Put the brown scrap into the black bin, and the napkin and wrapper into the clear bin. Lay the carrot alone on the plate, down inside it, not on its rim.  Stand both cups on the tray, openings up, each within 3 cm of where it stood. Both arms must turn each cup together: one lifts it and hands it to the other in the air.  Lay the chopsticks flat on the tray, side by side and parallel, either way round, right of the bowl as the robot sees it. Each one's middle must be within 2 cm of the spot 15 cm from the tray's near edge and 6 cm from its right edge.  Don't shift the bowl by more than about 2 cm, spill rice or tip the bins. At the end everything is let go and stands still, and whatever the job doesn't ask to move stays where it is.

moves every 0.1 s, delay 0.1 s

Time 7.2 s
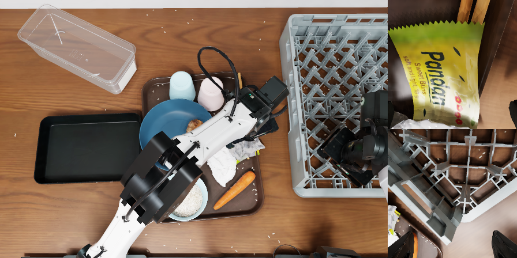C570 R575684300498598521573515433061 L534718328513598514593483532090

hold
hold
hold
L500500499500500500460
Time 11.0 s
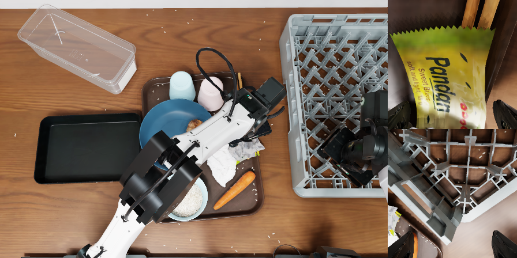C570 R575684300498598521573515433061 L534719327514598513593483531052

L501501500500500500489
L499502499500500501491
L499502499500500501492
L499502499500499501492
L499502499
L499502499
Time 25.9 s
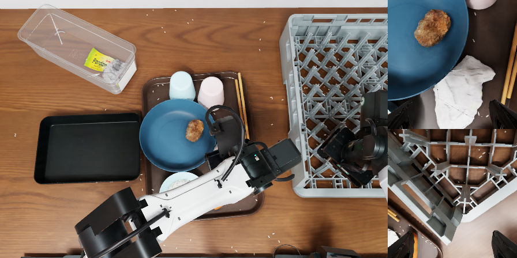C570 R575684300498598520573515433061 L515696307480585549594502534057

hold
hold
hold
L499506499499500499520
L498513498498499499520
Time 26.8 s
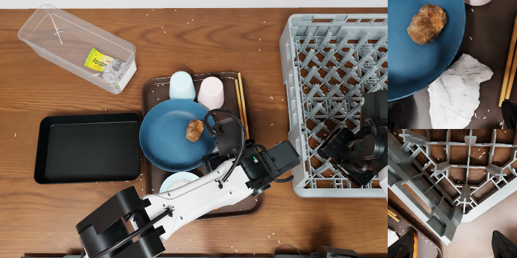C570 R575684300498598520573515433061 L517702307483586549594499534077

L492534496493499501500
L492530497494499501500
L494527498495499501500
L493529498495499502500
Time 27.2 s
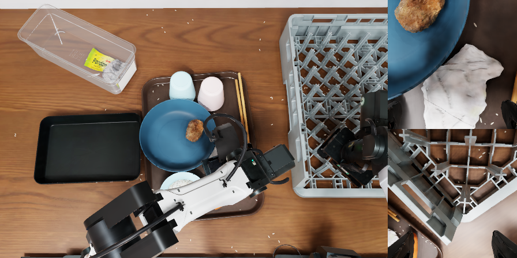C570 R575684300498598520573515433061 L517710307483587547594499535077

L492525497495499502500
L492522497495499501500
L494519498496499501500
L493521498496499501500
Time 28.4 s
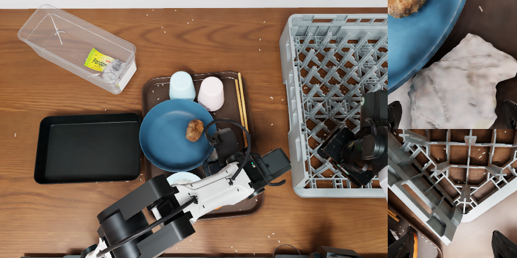C570 R575684300498598520573515433061 L517717307483587546594500535077

L492511498496499501500
L494510498497499501500
L497507498
L499503498
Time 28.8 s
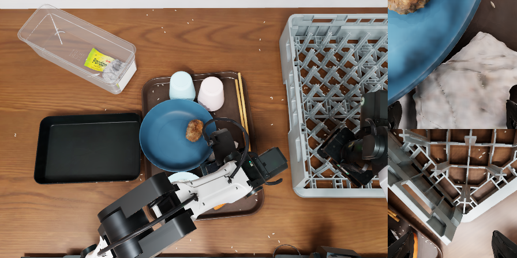C570 R575684300498598520573515433061 L515720307481588544593502536077

hold
hold
hold
L500500500499500500460
L500500500499500500460
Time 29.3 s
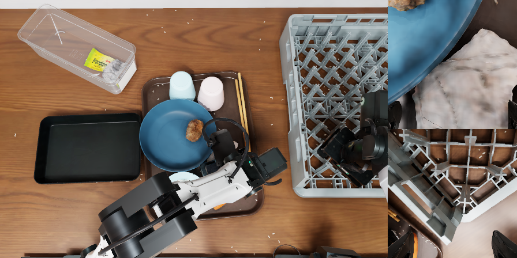C570 R575684300498598520573515433061 L515720307482588544593502536059

L500500500500500500460
L500500500500500500460
L499500500500500500460
hold
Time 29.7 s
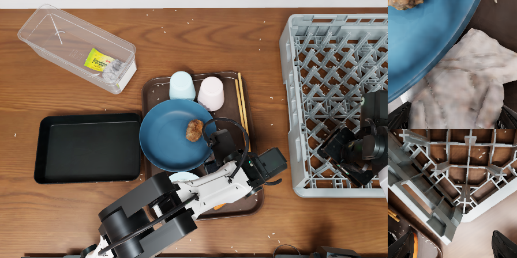C570 R575684300498598520573515433061 L515720307481588543593503535058

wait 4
L504496501499503502490
L508491503499505503490
L517473500499508504490
L528455498500511504490
L532438499501514503490
L532429497501516503490
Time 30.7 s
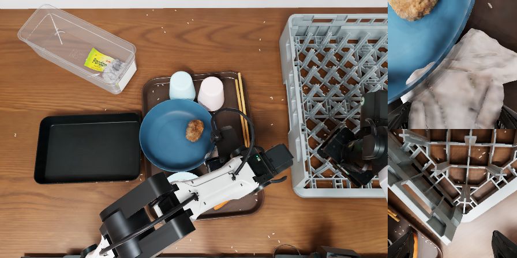C570 R575684300498598520573515433061 L517710306476589540595512529058

L520424501501517504490
L511421506502517502490
L497434514503516501490
L487445521504515500490
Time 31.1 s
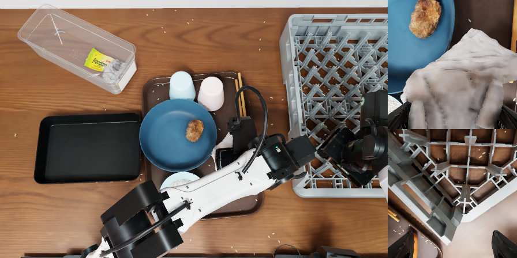C570 R575684300498598520573515433061 L519693305475589539597521513058

L476454526504513501490
L481465520503510501490
L478472519503511503490
L474478521502512504490
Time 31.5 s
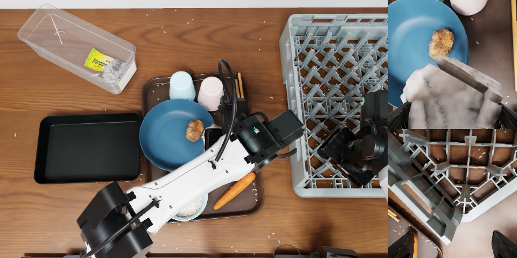C570 R575684300498598520573515433061 L512685312477588541597523505058

L468480526502512505490
L476480520503510503490
L477480519502511503490
L476481521502512504490
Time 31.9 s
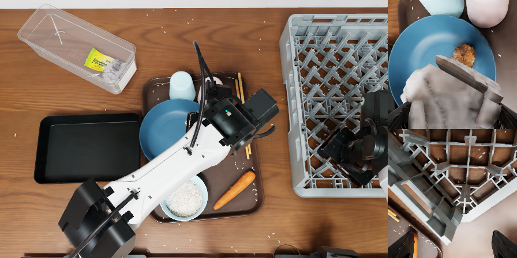C570 R575684300498598520573515433061 L502683319477588541596527497058

L470480527502512504490
L477481520502511503490
L478481519501512503490
L477482520501513503490
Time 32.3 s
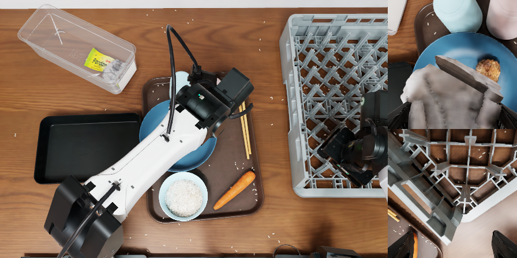C570 R575684300498598520573515433061 L493682327476587542594532489058

L472482525501513504490
L479482518502511503490
L480482518502511503490
L478481520502512503490
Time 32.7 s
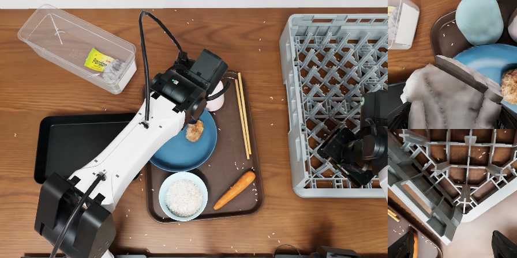C570 R575684300498598520573515433061 L484681335476587542592535480058

L471480525502512503490
L479480520502511503490
L482479520502512503490
L482477525503513503490
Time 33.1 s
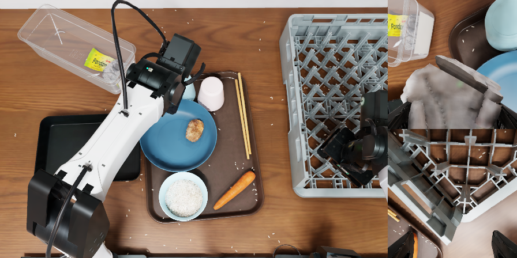C570 R575684300498598520573515433061 L473681341475588541588538472058

L476475532503513503490
L483478527504511502490
L484483527502511503490
L483487528501512504490
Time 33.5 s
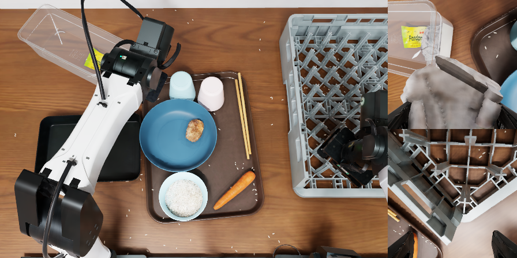C570 R575684300498598520573515433061 L464677348476587544584541465058

L476486533501513504490
L482486527502511503490
L484485528502512503490
L483484530502512504490
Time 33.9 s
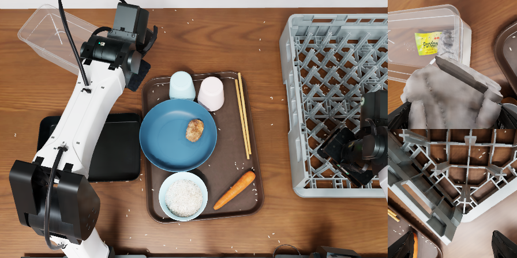C570 R575684300498598520573515433061 L455677355476586544580544458058

L476485534502512504490
L482486527502510504490
L482487526501511504490
L481486528501513504490
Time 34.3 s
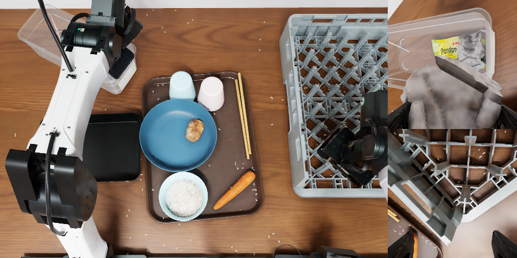C570 R575684300498598520573515433061 L446676363475586545574547452057

L474486531501513505490
L481488522501510504490
L484496521500511503490
L485502524500511503490
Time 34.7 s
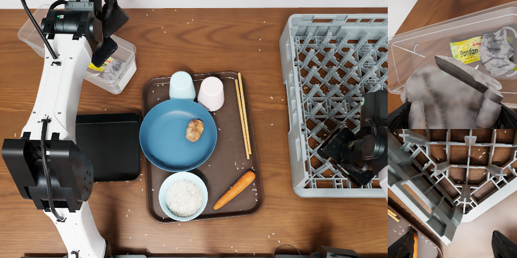C570 R575684300498598520573515433061 L436675370475586545568549445057

L484505526500511503490
L486515521496508501490
L492520519495506500490
L500526514493504499490
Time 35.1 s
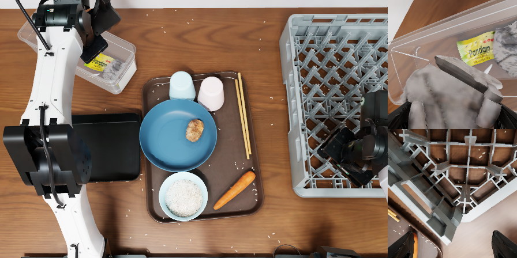C570 R575684300498598520573515433061 L430682375477588541563546438057

L503530511493503498490
L504527509493502498490
L504521508495502498490
L504515509497502498490
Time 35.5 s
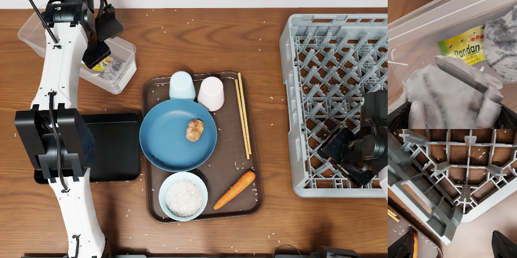C570 R575684300498598520573515433061 L430695375478593530563537431057

L504505508
L503503509500501498490
L503502508
L503504509500501499490
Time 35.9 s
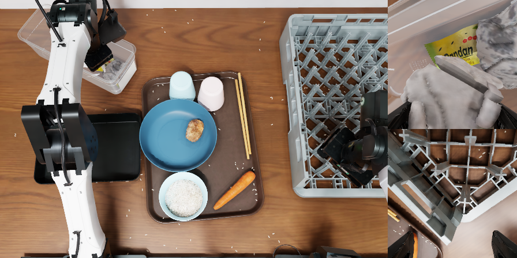C570 R575684300498598520573515433061 L430700376479594526563533430057

L503505507
L503505508500501499490
L504503507
L504503508500501499490
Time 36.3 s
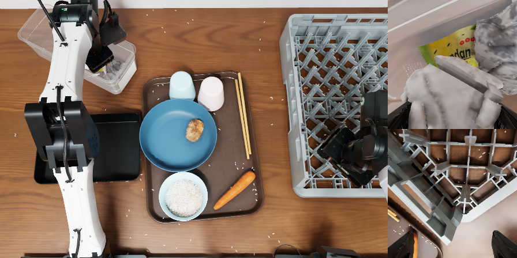C570 R575684300498598520573515433061 L429703376479595523563531429057

L504502507
L504500508
L504497507
L503495507
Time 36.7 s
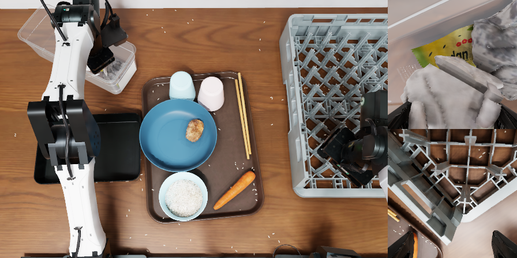C570 R575684300498598520573515433061 L429705376479595521563530428057

L504494507503501499490
L504494507503501499490
L504494507
L503495507
L503497505
L503499502
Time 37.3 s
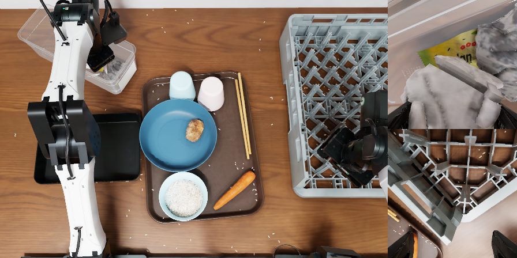C570 R575684300498598520573515433061 L430703377480595524563531429057

L502501501
hold
hold
hold
hold
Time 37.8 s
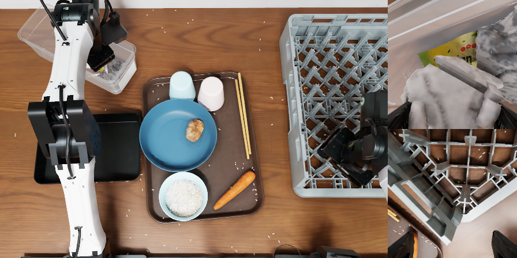C570 R575684300498598520573515433061 L430704377480595524563531429057

hold
L500499500500500500514
L500499500500500500507
L500499500500500500505
hold
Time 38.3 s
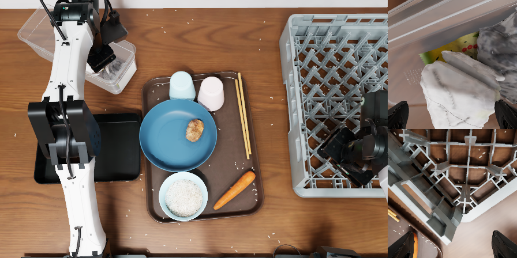C570 R575684300498598520573515433061 L430703378480595524563531429064

hold
hold
hold
R494502499 L502489500499498498500
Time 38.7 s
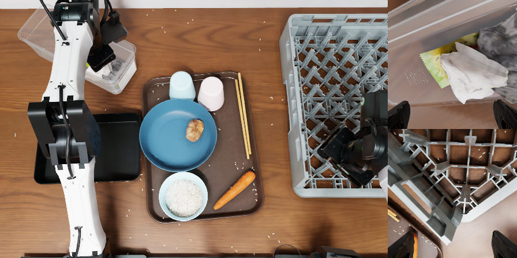C570 R575684300498598520573515433061 L430703378480595524563531429064

R488504497499501500500 L504478501499497496500
R483506496 L508467499501495495500
R481507494497502500500 L511463494503493493500
R485507494498503499500 L512467492503492493500
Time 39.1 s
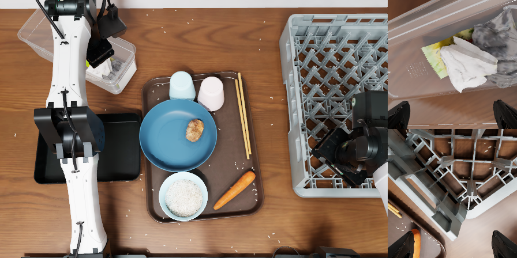C570 R570685299496598519573516433061 L432693375484596521566526430064

R486507494498503498500 L518472486502492493500
R485509493497504498500 L525475480501492493500
R483508493497504498500 L531470476502492492500
R482510493497504498500 L537467470504491492500
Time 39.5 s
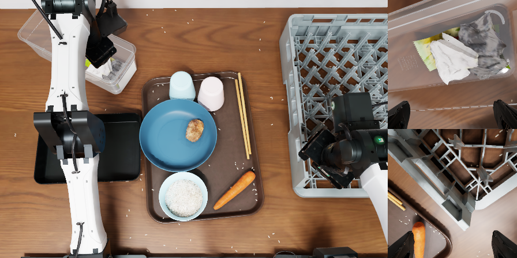C570 R564686298496598517573515433061 L437692370488598516571520433064

R482511493496504498500 L538466469505491492500
R482512493496504497500 L538476467504490492500
R489510495497504497500 L527485476502492494500
R488510495497505497500 L527492476502492494500
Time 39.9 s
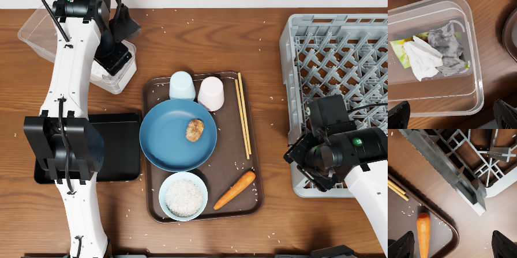C570 R557688296496599514572512432061 L448687362493598518576517438064

R486511495497504497500 L530494475502491493500
R481512494496504497500 L536494469502491492500
R488510495497504497500 L529488477503492494500
R487510495497504498500 L528489477503492493500
